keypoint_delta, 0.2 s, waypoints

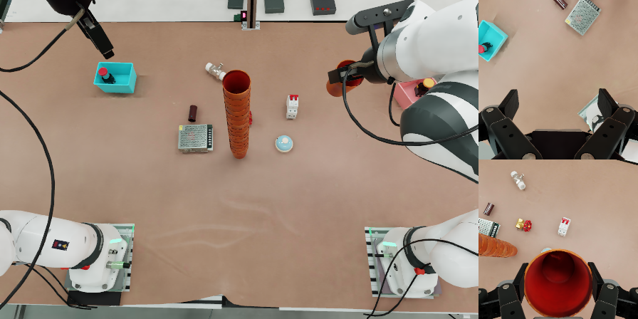R 243 572 407, -18 88 45, 95 4 30, 68. L -318 515 450, -4 100 2, 62 4 -78, 88. Camera 1061, -1 95 32, 100 1 0

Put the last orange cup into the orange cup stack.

R430442511516502487429499486 L499498501513497494512504505
